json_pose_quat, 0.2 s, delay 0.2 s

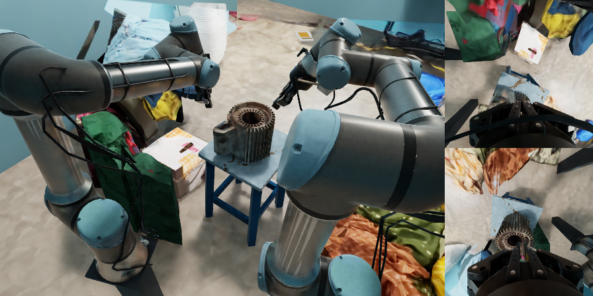R 498 -64 270, 6 46 -88, -99 15 1, 11. L 534 180 194, 8 -20 -98, 100 1 8, 2. Camera -310 -88 901, 66 17 -73, 25 -97 0
{"right": {"position": [0.498, -0.064, 0.270], "rotation": [0.180, -0.633, 0.735, 0.160], "gripper": 0.011}, "left": {"position": [0.534, 0.180, 0.194], "rotation": [0.100, 0.703, 0.702, -0.044], "gripper": 0.002}}

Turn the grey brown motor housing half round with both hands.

{"right": {"position": [0.522, -0.007, 0.234], "rotation": [0.156, -0.737, 0.631, 0.186], "gripper": 0.000}, "left": {"position": [0.471, 0.116, 0.215], "rotation": [0.122, 0.534, 0.836, -0.006]}}
